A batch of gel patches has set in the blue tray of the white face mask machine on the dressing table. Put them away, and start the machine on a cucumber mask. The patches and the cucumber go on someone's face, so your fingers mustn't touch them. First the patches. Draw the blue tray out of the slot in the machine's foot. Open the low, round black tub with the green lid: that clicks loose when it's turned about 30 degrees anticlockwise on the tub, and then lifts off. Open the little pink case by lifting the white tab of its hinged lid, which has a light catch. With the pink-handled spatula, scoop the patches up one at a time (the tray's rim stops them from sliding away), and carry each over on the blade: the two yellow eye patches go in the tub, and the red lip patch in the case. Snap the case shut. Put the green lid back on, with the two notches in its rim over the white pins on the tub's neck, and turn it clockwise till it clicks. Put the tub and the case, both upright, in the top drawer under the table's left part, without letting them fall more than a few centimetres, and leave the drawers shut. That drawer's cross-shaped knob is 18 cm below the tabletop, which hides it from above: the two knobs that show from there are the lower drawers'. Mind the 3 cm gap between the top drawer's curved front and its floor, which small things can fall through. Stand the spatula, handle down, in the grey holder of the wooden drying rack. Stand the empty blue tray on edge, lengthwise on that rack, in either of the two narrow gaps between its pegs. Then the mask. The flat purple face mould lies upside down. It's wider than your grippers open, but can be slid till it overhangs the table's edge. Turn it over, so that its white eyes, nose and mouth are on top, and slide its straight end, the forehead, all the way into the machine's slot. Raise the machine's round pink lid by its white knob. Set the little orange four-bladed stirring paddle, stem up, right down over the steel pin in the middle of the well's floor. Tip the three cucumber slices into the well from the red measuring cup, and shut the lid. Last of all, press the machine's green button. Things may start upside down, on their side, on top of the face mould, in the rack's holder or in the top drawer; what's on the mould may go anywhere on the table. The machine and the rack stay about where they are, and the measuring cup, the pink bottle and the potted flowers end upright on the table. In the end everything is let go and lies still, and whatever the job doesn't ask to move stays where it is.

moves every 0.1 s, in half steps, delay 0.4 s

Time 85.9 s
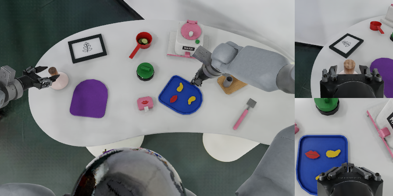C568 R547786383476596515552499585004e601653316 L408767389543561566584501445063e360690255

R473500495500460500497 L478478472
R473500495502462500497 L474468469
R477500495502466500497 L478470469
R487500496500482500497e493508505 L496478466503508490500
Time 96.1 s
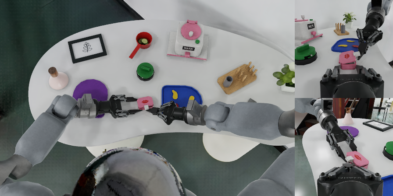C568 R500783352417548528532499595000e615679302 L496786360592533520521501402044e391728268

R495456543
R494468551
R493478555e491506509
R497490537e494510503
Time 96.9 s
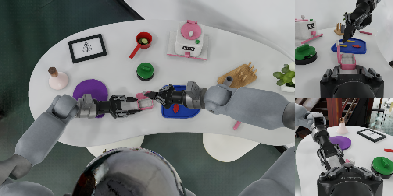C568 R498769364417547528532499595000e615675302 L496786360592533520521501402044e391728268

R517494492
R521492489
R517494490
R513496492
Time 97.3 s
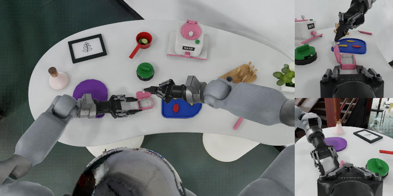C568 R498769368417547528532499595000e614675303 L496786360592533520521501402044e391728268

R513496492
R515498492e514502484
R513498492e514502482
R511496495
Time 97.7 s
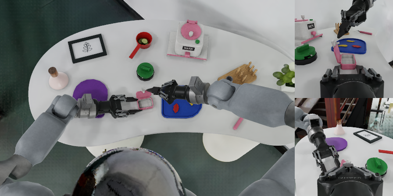C568 R501767367417547529532499595000e616674301 L496786360592533520521501402044e391728268

R507498495
R506500497
hold
hold
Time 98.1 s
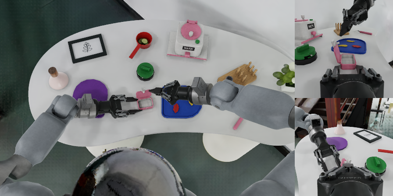C568 R503767366417547529532499595000e618674299 L496786360592533520521501402044e391728268

hold
hold
hold
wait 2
R502494518497502488532 L496488501500486500490
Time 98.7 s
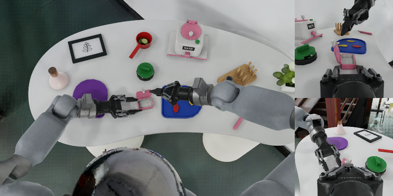C568 R504766365417547528532499595000e619673299 L496786360592533520521501402044e391728267

R505488538493502479532 L494476499500472500490
R501466556493500475526 L486468488500466498490
R504460562492500471508 L482460488502466498490
R507454572492500469500 L474468483502464500490
R505456570492500469500e459460543 L469472482502464500490
R505462570492500469500e451466544 L467484478502464498490
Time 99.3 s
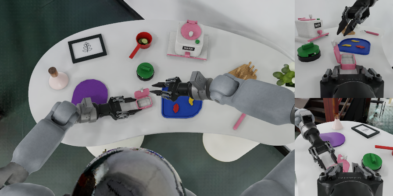C568 R505766369423558527533500594027e617669301 L494785360588534533535500406044e388727260

R502468564492500471500 L463488480502464498490e509494410
R499482559492500469500 L465496480502464498490e521500411
R496494551492500469500 L467500482502462498490
R490514535492500471500 L470510486500462500490
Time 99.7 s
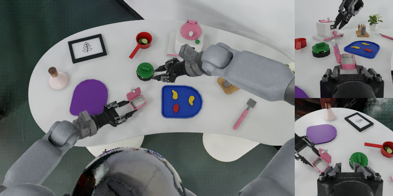C568 R508759381438576522533500594031e610660309 L488781357576533555558501419044e385725243

R489526526493502473500e409468546 L474516487500462500490
R492520513496500484500e435468528 L481520492502464498490
R499504510499500494500 L487524494502468498490
R507500507 L494518497500482500490
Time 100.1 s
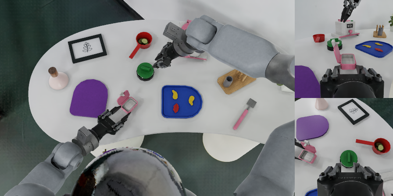C568 R508756391457589516533499594031e596653319 L480782354559533574578501438044e389725226

L498506498
L494500503500500500514
L494502501500500500514
L494500503500500500513e505502495
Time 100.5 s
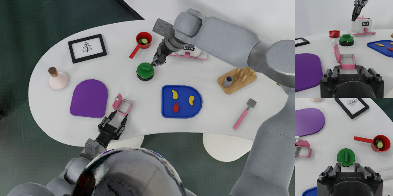C568 R507759393465593514533499594031e586649324 L477786352540532586591501458044e398728216

L494500503500498502505
L496502501
hold
hold
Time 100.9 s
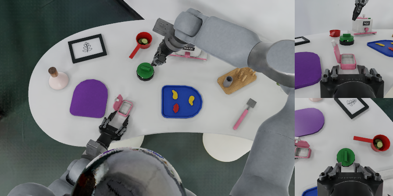C568 R507759394465593513534499594031e586649324 L477786352540532586591500458054e399728216

hold
hold
L487488479
L479476460
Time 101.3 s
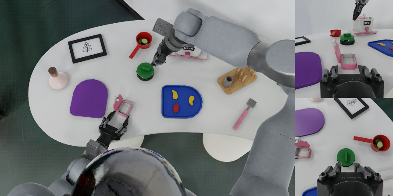C568 R507759394465593513534499594031e586649324 L477787352539532586591501459057e400728214

Re482474502 L474456483498500500539
Re480470503 L472438520498500500539
R506500503 L474432536500498500529
L480436535500498500510
L485434538498498500500
Re486482502 L482428547
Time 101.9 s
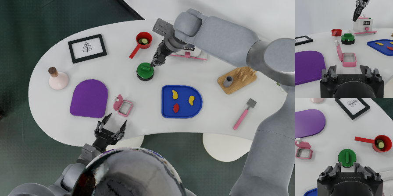C568 R507759393464593513534500594031e585647324 L473782348538534586591500459076e396724211

Re484478502 L490448534500498502500e503510512
L497456537e515522520
L506452548496498501500
L504438562498496500500
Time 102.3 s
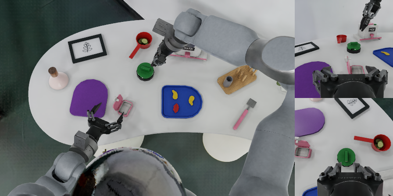C568 R507759393465593513534500594031e583645324 L469770355537537586592500461096e394723214

L503454542
Re488486502 L519480540498498500500
Re486486502 L535498552494496503500
L544492565496496502500e533542589
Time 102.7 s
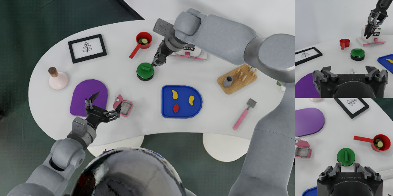C568 R507759393465593513534499594031e581642325 L468762363535540585593500462096e396727219

L527498541e506518562
L530516530496498501500
L540536531494498503500
L551540538496498502500
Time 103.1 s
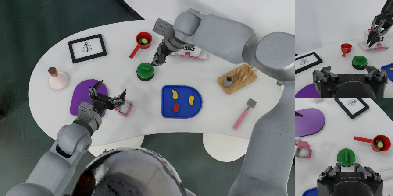C568 R507759393465593513534499594031e580641325 L473758372532542585594501465096e401734230

L532528528e512508545
Re490492501 L531536522496498501500e505504542
Re490490501 L535544524
L543550523496498501500
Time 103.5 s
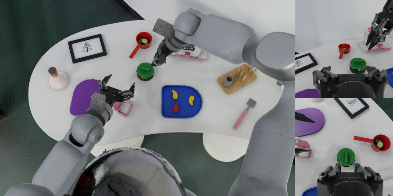C568 R507759393465593513534499594031e580640325 L480761379530544585594501466096e406739241

L531540518
L522530515e506502531
L518528512e496498531
L515528510498500502500
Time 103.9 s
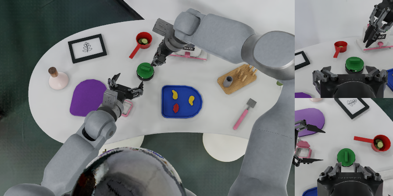C568 R507759393465593513534499594031e579639325 L488769384529546584594501467096e410741248

L513522508
L511516507
L507512507e493496523
L507510507e487494526
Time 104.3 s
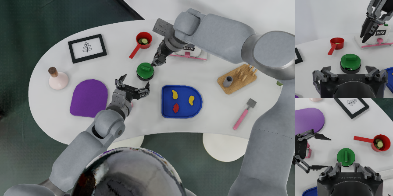C568 R507759393465593513534499594031e578639325 L493775386528547584595501468096e413742253

L505508507498500502500
L505510505
L505508505
L504508503e490494517
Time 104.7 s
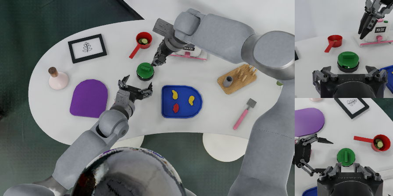C568 R507759393465593513534499594031e578639325 L496778387528547584595501468096e414742255

L502502504e490494515
L497500506
L497500504
L497498504
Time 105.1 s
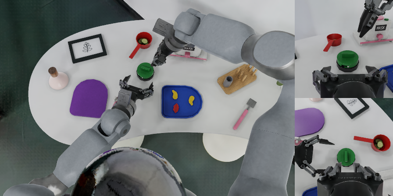C568 R507759393465593513534499594031e578639325 L497780388527549583595501468096e413742258

L499498504
L499498504
L497498504
L497498504
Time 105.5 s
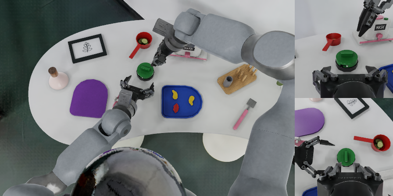C568 R507759393465593513534499594031e578639325 L497780388527549583595501468096e413741259

L499498504
L498498502
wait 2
R490522503 L505510524
R481544506 L512522545
R478556503500498500500 L512526547
R480552504 L512528535
R485546506 L509522525
R487542506e491546509 L508514519e500494528
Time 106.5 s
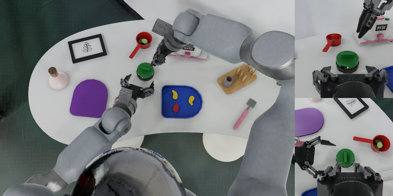C568 R506761394465593514534499594031e577641326 L498781391527548583595501468096e414741261

R491538505e495544507 L505508509e491492523
R488532503 L499504504
R493524505 L498502500500498500460
R490518503 L500502500500498500460
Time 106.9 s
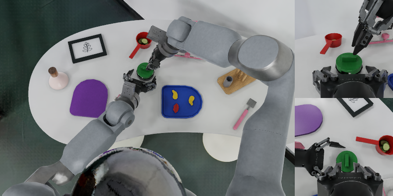C568 R502771395465593514532498595031e573648328 L500785398527548583595501468096e417741267

R496510502 L502502498500500500460e491496507
R498504502 L502502498500500500460e491494507
L500502498500500500460
L500502498498500500460
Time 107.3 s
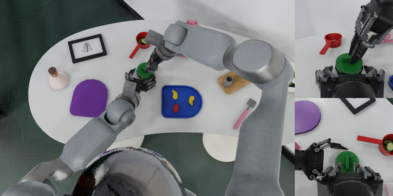C568 R500777395465593513533499594031e572654329 L500786399527548584595501469081e416740270

R500502498500500500469
R500502498500500500469
R500500500500500500479
R500500500500500500491
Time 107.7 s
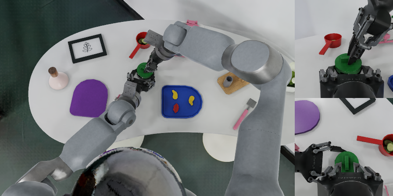C568 R500777396465593514533499594031e571655329 L500785399527548584595501469074e416740271

R500500500500500500491
R500500500500500500491
R502500500
R502502500
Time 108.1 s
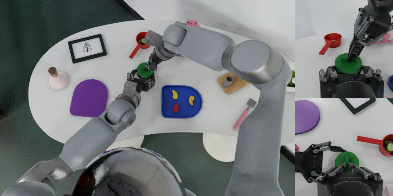C568 R500778396465593514533498594009e571655329 L500785399527548583595501469074e416740271

R500502500
hold
R502500500500488500491
R502500500500476500491
R500500502500470498491e490524503
R500502502500468498491e490530503
R498502502498472502491
R501500504500474500491 Le489494509
R501500504500476500491 Le487492512
R500500502500476500491e488528502
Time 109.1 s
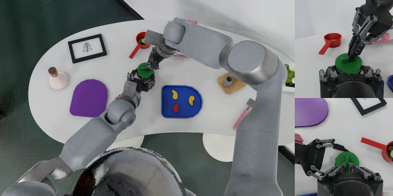C568 R500778396464593507515498599009e569657330 L500785399527548583595501469074e415740271

R502502502500476500491e492532501
R498500502498478502491
R501500504500488500491
hold
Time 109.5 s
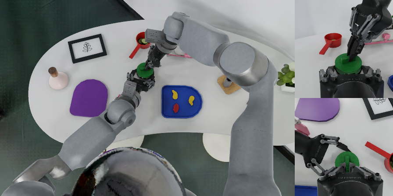C568 R500777396463593500495498600009e565661331 L500785399527548583595501469074e414739272

R500490500
R500478500
R502472502e520494497
R502474502e522502497
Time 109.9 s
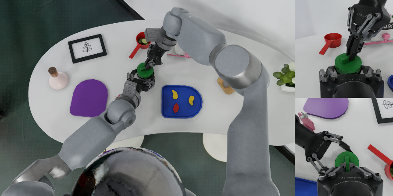C568 R500777396463593495483499598009e563665331 L500785399527548583595501469074e414739272

R498480500 Le491494509
R499486496 Le489494509
R502486498
R504484501
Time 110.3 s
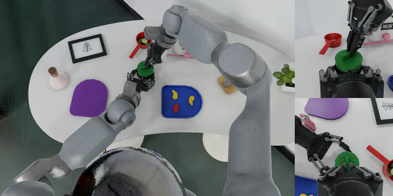C568 R500774396464593495482498598009e564663331 L500785399527548583595501469074e414739273

R504486501e514506498
R504486501e516508496
R498492500
hold
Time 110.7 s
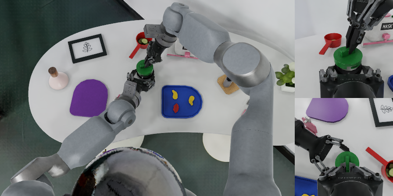C568 R499771396464593495482498598009e566662330 L500785399527548583595501469074e413738274

hold
hold
hold
hold
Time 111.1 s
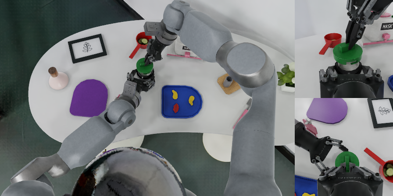C568 R499769396464593495482498598010e568663330 L500785399527548583595501469074e413738274

hold
R532496500 L500500500500500500522
R561490500 L500500500500500500522
R565490504 L500500500500500500520
R563490502e547502488 L498496502502500500507
R564492498e551506486 L498496502
R569490501 L500496502
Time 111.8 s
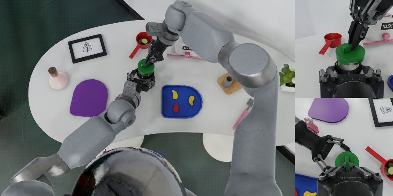C568 R503769396463593495483499598010e570663330 L500786399527549583595501469081e413738274

R542496501
R544500500
R557504501
R579506504
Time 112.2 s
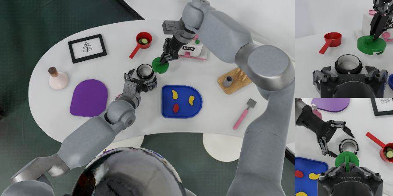C568 R517767396464593495483499598010e579662327 L500786399527549583595501469095e413738274

R549504504e527510489 Le493494509
R538524501e517524492 L497490492e486494502
R536540499 L492482485
R552548499 L494480481
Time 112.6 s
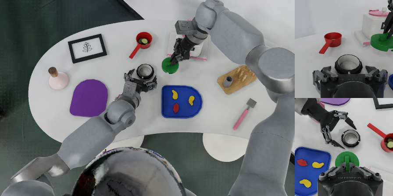C568 R528767396463593495482498598010e585663325 L500786399527549583595501469095e412738274

R536546501 L493480475
R516544500 L490476471
R502538500 L494466487509500509500
R498530500 L499456504519502520500
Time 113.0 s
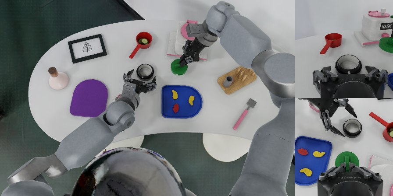C568 R537772396463593495482498598010e588667323 L499784397527548583595502469095e410737273

R498514502 L502452512524504527500
R498506502 L500450514524502529500
L501468506514502516500
R496500501502500500521 L504472503514502514500e493490521
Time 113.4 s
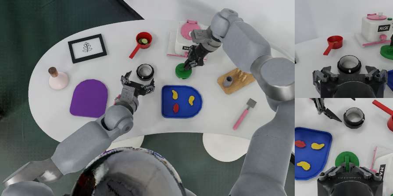C568 R540780396463593495483499599010e587671323 L497779393524546585595508469095e408737271

R496500501500500500521 L501468506516502518500e493488523
R500500498500498500518 L501468508516502518500
R500498502500498500506 L499480504509500511500
L498486502507500507500
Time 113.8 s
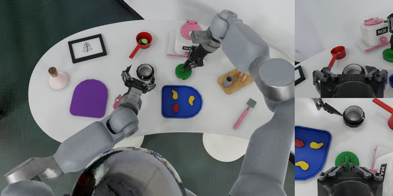C568 R540782397464593495483498599010e587672323 L497772395519538591591527470095e408736274

L499482504509502509500
R496500501 L501482504509502509500
R496500501 L498484502507500509500
L498486502507500509500e494490519
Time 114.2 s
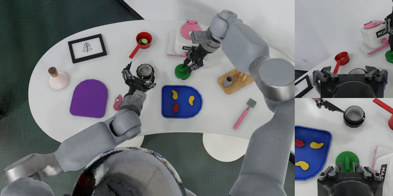C568 R541782397464593495483499598029e587672323 L497767396516531594588539472095e407734277

Re508506497 L501484504507500507500e493488521
Re507506495 L499484504507500507500
L500492502504500503500
hold
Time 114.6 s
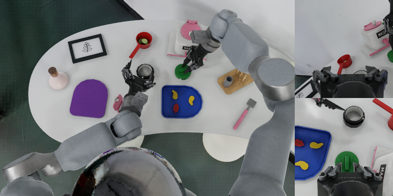C568 R540781397464593495483499598029e586673324 L497765396515527595585546474095e406734278

L498498502
L498496502
L498496502
hold
